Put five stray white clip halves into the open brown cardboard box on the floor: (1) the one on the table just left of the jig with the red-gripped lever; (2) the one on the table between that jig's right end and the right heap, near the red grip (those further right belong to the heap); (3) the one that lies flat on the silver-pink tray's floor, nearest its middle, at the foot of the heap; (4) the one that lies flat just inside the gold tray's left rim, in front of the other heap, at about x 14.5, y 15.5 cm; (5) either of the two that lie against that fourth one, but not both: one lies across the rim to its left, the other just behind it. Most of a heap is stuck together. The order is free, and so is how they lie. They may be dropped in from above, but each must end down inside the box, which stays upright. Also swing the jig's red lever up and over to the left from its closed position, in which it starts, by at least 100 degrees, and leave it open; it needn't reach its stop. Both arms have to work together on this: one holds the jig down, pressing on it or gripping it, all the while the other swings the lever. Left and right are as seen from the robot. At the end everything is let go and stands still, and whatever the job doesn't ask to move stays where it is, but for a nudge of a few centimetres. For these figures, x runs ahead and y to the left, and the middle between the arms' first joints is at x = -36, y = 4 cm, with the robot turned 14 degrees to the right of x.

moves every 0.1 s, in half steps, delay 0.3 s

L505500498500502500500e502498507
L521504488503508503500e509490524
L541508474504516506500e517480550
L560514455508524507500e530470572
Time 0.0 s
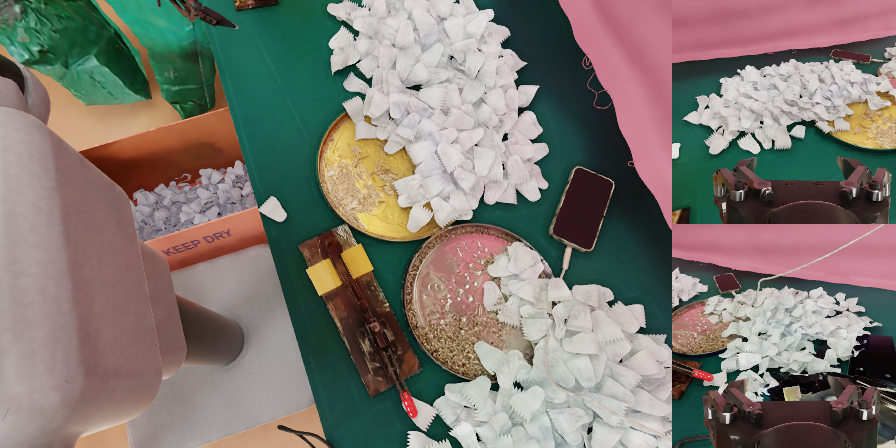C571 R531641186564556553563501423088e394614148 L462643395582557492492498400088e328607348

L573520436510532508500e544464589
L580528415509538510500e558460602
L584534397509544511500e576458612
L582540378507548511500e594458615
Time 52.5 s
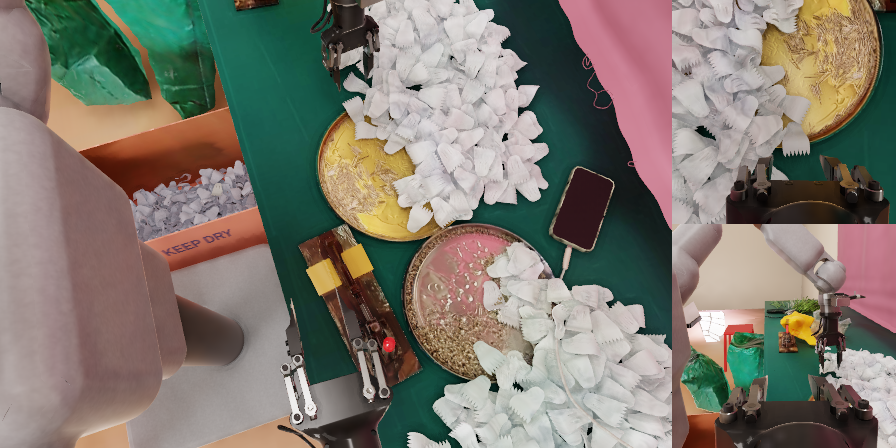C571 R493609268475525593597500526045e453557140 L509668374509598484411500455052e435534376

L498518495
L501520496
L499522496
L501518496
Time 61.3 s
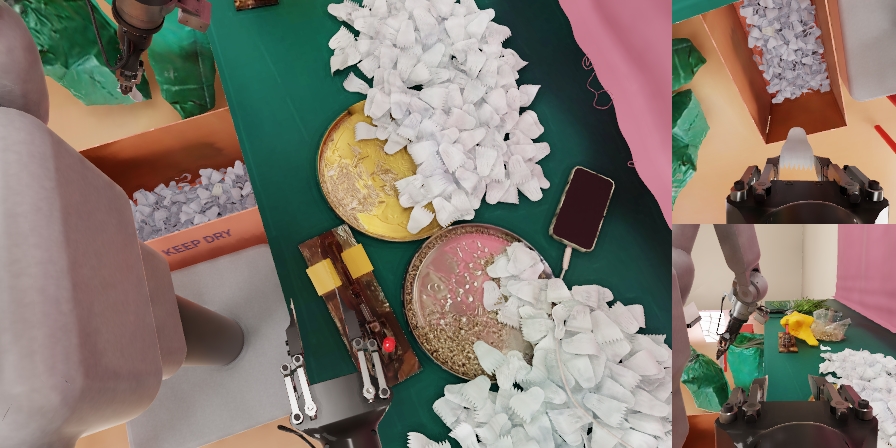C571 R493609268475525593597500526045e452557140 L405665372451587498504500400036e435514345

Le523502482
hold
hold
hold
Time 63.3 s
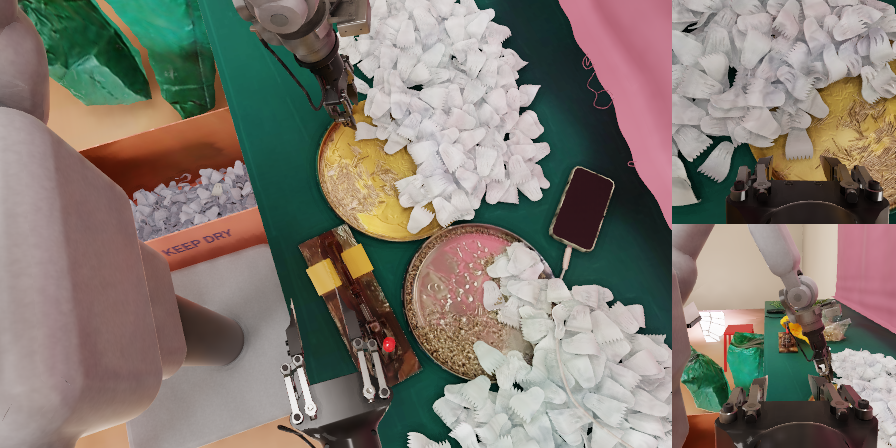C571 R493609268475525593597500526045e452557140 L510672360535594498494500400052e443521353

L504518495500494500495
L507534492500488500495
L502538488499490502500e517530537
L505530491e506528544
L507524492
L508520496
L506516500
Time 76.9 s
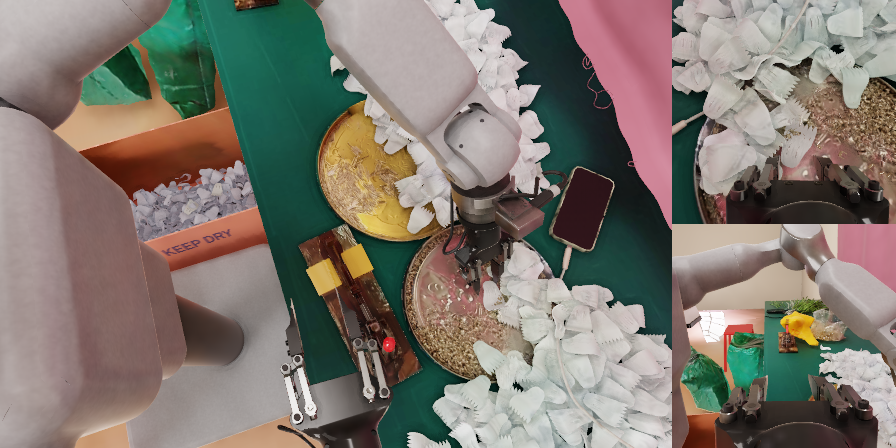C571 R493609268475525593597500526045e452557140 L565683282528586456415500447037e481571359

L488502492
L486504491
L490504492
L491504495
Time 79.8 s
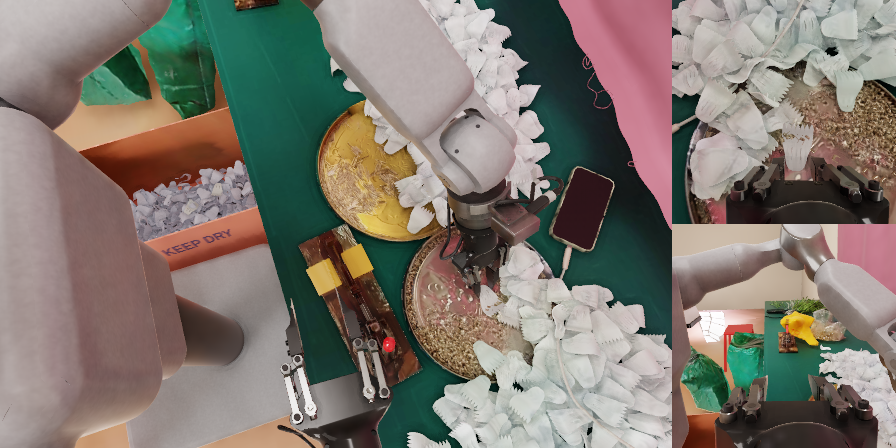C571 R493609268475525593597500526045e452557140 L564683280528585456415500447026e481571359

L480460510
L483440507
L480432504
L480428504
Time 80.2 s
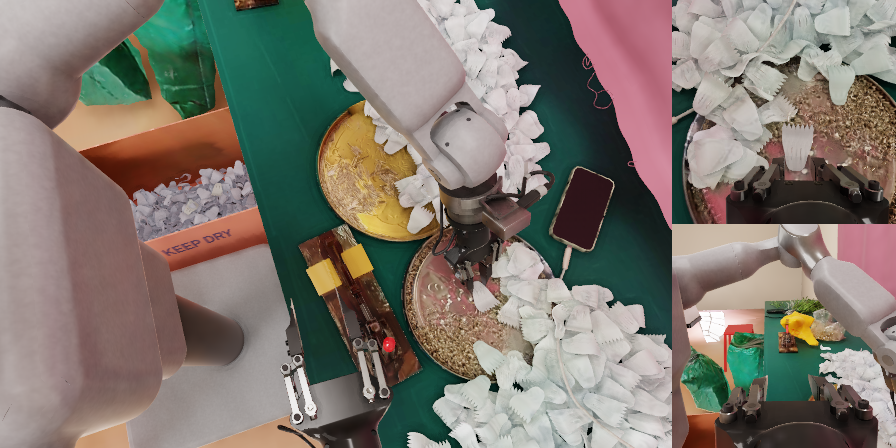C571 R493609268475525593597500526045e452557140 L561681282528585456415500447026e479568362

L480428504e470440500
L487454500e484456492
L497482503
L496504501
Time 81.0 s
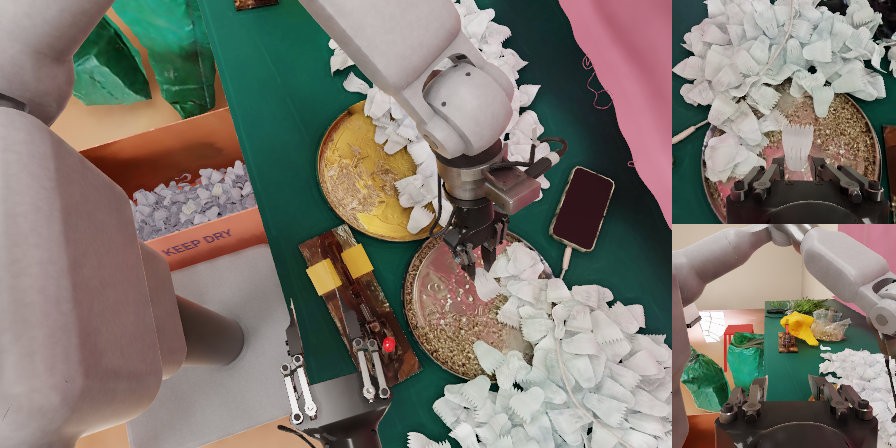C571 R493609268475525593597500526045e452557140 L557664283529585456416501446026e471556364

L496496505497500501500e494504511
L494492511492500499500e487512527
L493488521488502498500e474520544
L487488527484502497500e466528556
L485484537482502496500e457534565
L478482545481504494500e443540574
L475478555480504491500e431546578
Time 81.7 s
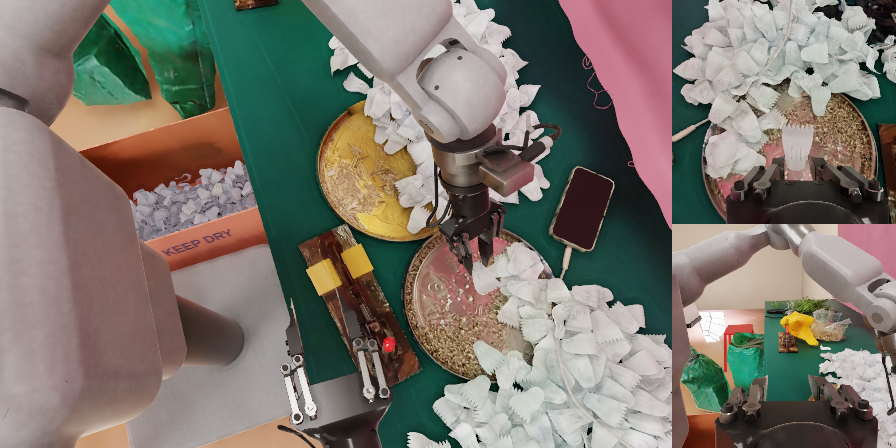C571 R493609268475525593597500526045e452557140 L555663286529582451415498447026e468559370

L466480562478502490500e418552580
L458480574479502488500e404556577
L446484583481504487500e391558573
L439488593486504487500e379558564
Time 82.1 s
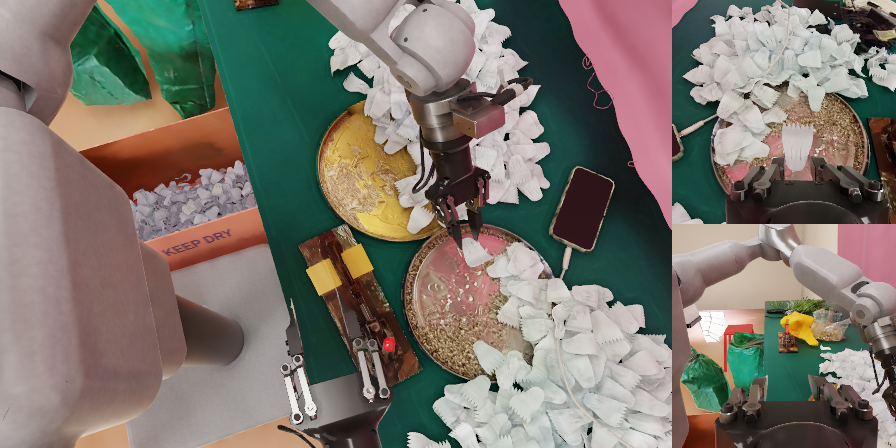C571 R493609268475525593597500526045e452557140 L552660294531575441413497450026e458565383

L428494598488502485500e367558554
L416498604493502485500e354554543
L399506609497502484500e344550529
L389512610503502486500e339542513
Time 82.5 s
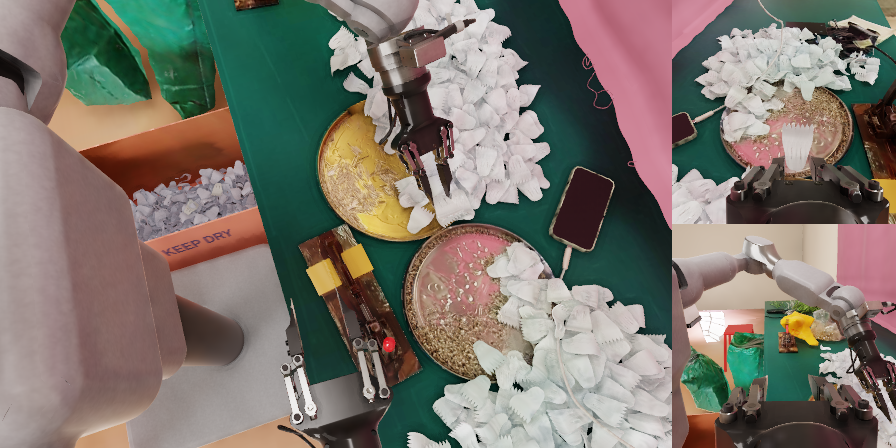C571 R493609268475525593597500526045e452557140 L540656314536563431411500454026e433578398

L374522609508502488500e336534497
L365526606512502489500e336526480
L353534602516500495500e337518463
L344538599522500499500e344506449
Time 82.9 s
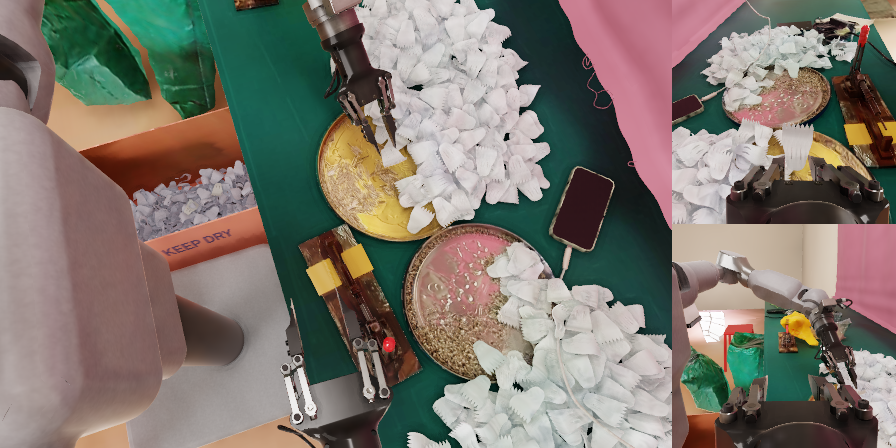C571 R493609268475525593597500526045e452557140 L522658334540559430411508456026e407587404

L334540591525502502500e353496435
L330538584525502507500e363490424
L326536578528502512500e376484418
L327532572528502516500e391476412
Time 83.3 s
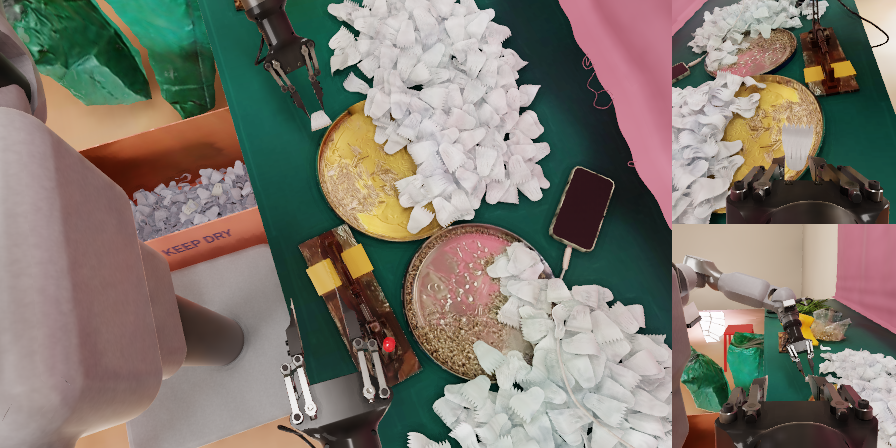C571 R493609268475525593597500526045e452557140 L493665355542565437410518459026e374590397

L328526564528502518500e405470408
L333518555527500520500e418468406
L338510546526500524500e430468408
L352504538522502522500e446468416
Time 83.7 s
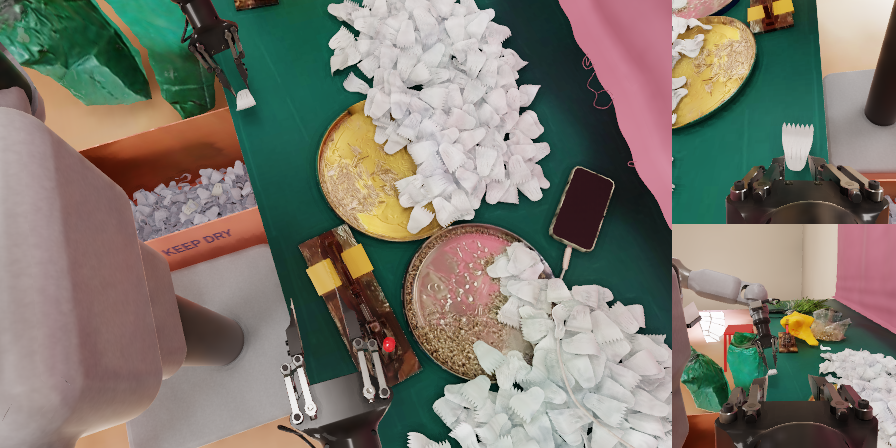C571 R493609268475525593597500526045e452557140 L453674373533581452408517466026e347587379

L369498531520502522500e458470426
L386494525516500520500e468474434
L409492518514500515500e476478445
L434492513509500511500e484484461
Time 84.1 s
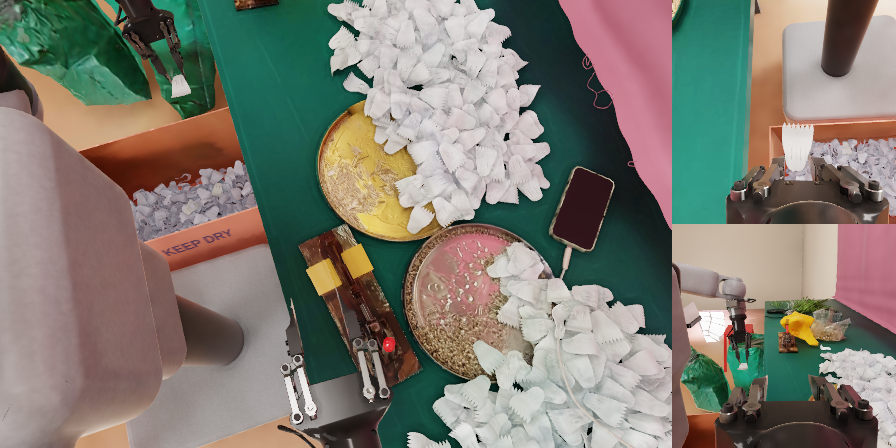C571 R493609268475525593597500526045e452557140 L421676382519592467405508470026e334581362

L460494505506500508500e491490478
L486498504e497496490
hold
hold
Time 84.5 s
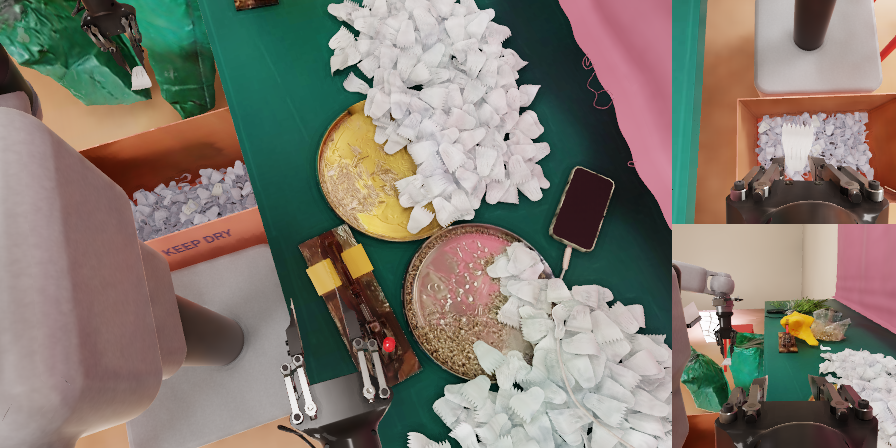C571 R493609268475525593597500526045e453557140 L404675386509596474405501470026e329577352

hold
hold
L500496500500500500528
L500496500500500500528
L500496500500500500521
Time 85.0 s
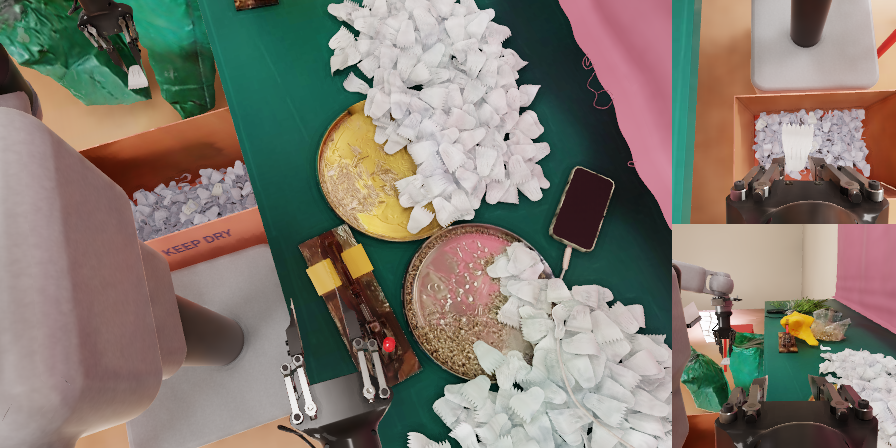C571 R493609268475525593597500526045e453557140 L403675386508597475405500470026e329576351

L499498497500500500506e495512496
Le495512496
hold
hold
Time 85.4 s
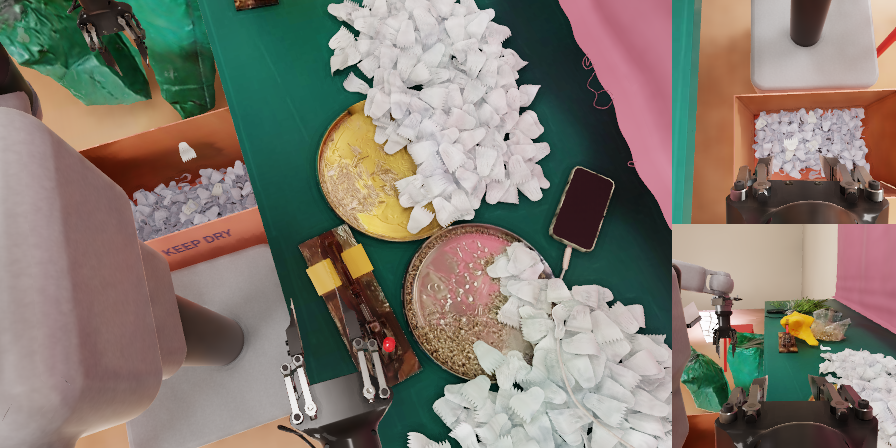C571 R493609268475525593597500526045e453557140 L403674386507597475404500471052e329576351

hold
hold
hold
hold
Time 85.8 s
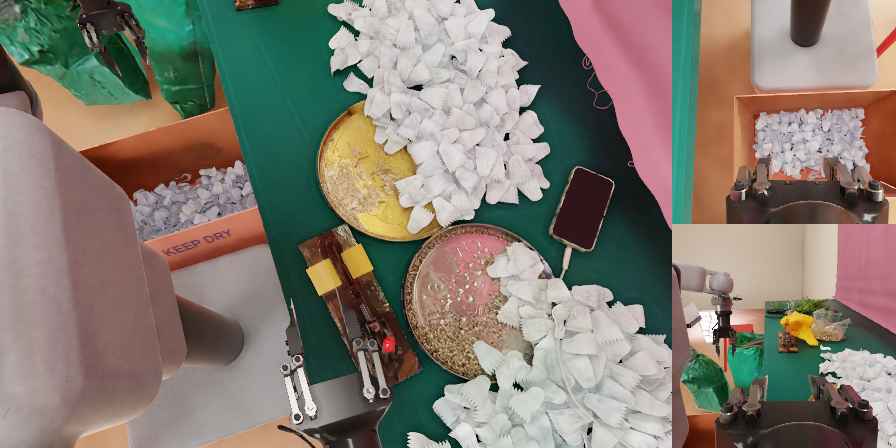C571 R493609268475525593597500526045e453557140 L403674386508597475404500471052e328578351

hold
hold
hold
hold
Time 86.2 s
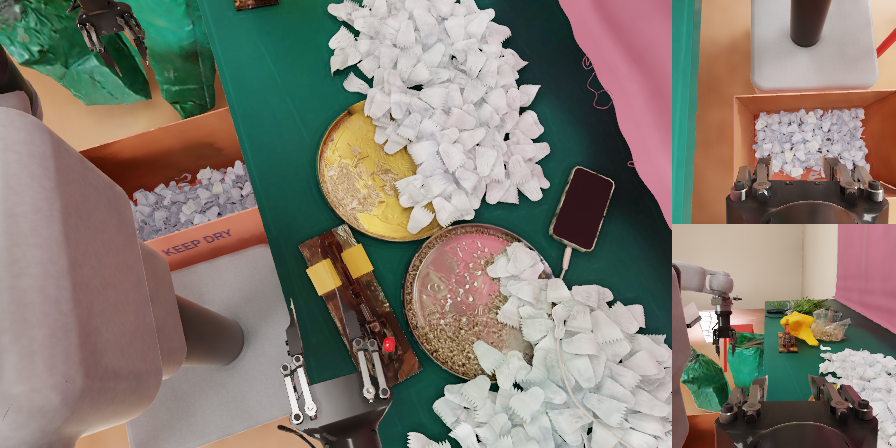C571 R493609268475525593597500526045e453557140 L403674386508597475404500470052e328578351

hold
hold
hold
hold
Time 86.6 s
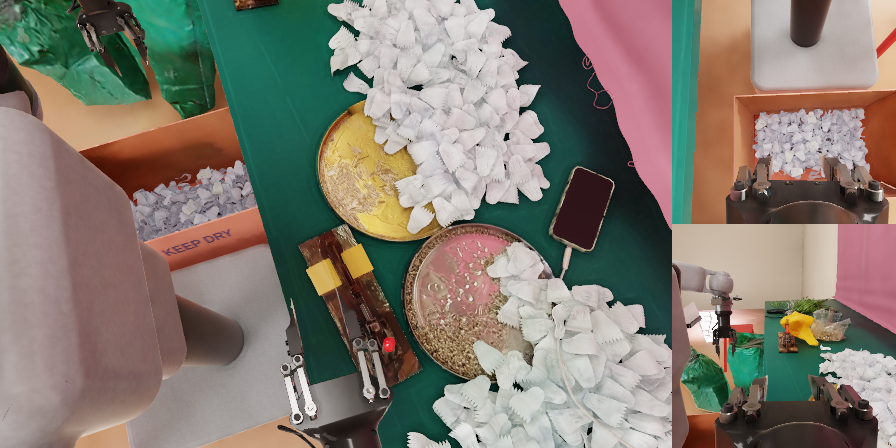C571 R493609268475525593597500526045e453557140 L403674386508597475404500470052e328578351

hold
hold
hold
hold
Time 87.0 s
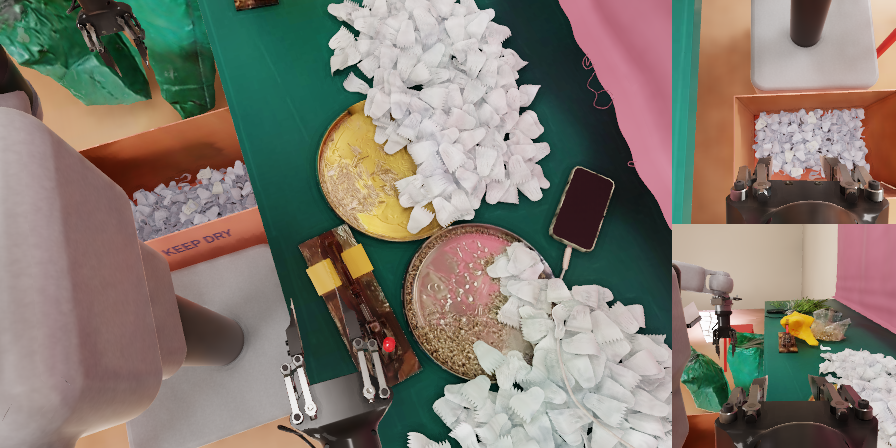C571 R493609268475525593597500526045e453557140 L403674386508597475404500470052e328578351

done
